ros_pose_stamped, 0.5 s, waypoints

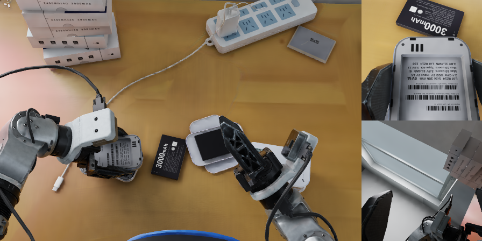R 301 -43 176, 68 61 41, 52 -1 -85, 72. L 307 117 37, 10 -76 -65, -99 -16 3, 63. Camera 42 8 739, 42 2 -91, 4 -100 0
right_pose: {position: {x: 0.3010, y: -0.0429, z: 0.1758}, orientation: {x: -0.529, y: 0.127, z: -0.473, w: 0.693}}
right_gripper: {position: 0.0724}
left_pose: {position: {x: 0.3067, y: 0.1174, z: 0.0371}, orientation: {x: 0.694, y: -0.585, z: 0.311, w: 0.283}}
left_gripper: {position: 0.0627}

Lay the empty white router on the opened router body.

right_pose: {position: {x: 0.3012, y: -0.0424, z: 0.1766}, orientation: {x: -0.528, y: 0.132, z: -0.471, w: 0.694}}
right_gripper: {position: 0.0718}
left_pose: {position: {x: 0.3112, y: 0.1219, z: 0.0413}, orientation: {x: 0.697, y: -0.581, z: 0.317, w: 0.275}}
left_gripper: {position: 0.0488}
